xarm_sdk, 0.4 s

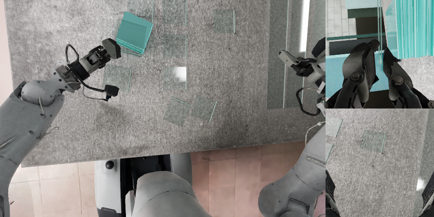R 460 -352 279, 80 20 -57, 26 -96 3, 121. L 472 151 118, 57 -81 -12, -7 10 -99, 5. Camera 347 132 711, -11 -21 -97, -1 -98 21
right.set_servo_cartesian([459.9, -351.6, 279.0, 177.2, -55.5, 17.6])
right.set_gripper_position(850)
left.set_servo_cartesian([472.4, 151.3, 118.1, -97.1, -0.1, -145.0])
left.set_gripper_position(32)

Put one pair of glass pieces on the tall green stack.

left.set_servo_cartesian([487.6, 145.1, 115.3, -96.6, 0.0, -144.9])
left.set_gripper_position(0)
